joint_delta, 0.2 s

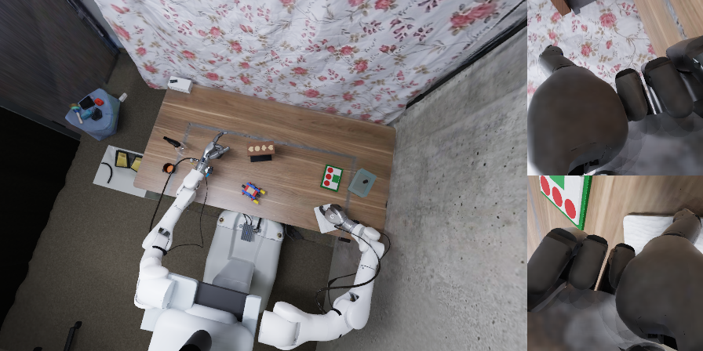R joints -54 -67 -7 -79 -119 48 -51, 458 -436 21, 41 -17 -90, -38 -93 0, 79, tips -36 -125 236, -35 -218 234, 0 -139 141, 17 -145 132, 34 -150 121. L joints 46 32 23 -72 -36 -17 -3, 661 201 156, 43 -90 10, 84 36 -40, 97, tips -55 117 234, -58 232 229, -8 139 139, 10 147 132, 30 150 125. Camera 310 -83 1305, 19 5 -98, 25 -97 0

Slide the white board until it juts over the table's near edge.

R440480523466542488526501t500499500i500500500
